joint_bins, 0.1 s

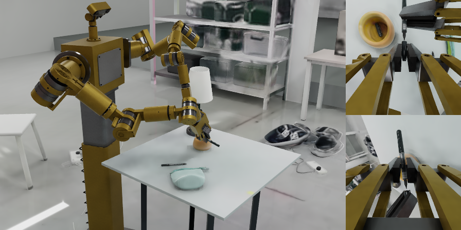R joints -43 96 103 -53 28 89 35, 532 48 88, 3 69 -72, -39 -66 -64, 10. L joints -30 95 41 -81 -119 52 -99, 462 49 119, 23 -11 -97, 23 -96 17, 10. Camera 984 -1677 862, -32 88 -34, 94 34 0

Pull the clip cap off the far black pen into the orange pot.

128 128 128 128 128 128 128 0 126 128 127 128 127 129 128 0
